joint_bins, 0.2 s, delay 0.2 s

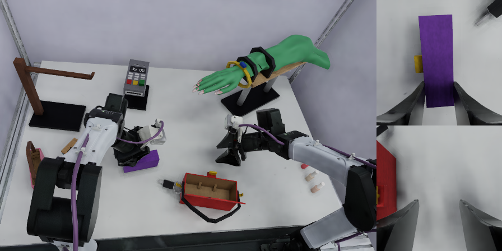R joints 16 91 53 -14 -47 -40, 313 -98 94, 20 82 -53, 96 -26 -4, 53. L joints -12 93 64 -45 33 63, 303 180 79, 11 -56 -82, -99 -17 -1, 36. Camera -118 200 859, 56 -21 -80, -11 -98 18

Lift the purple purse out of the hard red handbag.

136 149 131 157 120 133 155 128 128 128 128 129 128 0
